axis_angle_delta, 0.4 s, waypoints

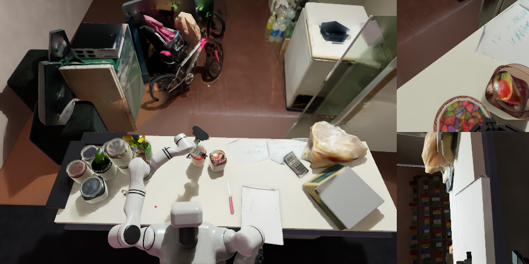R 14 -343 18, 96 -18 -21, -20 4 -98, 62. L 479 -56 142, 32 -29 -90, -67 -74 0, 2. Camera -149 -31 1302, 56 0 -83, 2 -100 1

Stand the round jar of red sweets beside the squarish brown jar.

right position: 0.0 0.0 0.0; gripper: 6.2
left position: 0.4 -1.0 -2.1; rotation: 0.18 0.98 -0.04 0.5; gripper: 0.0
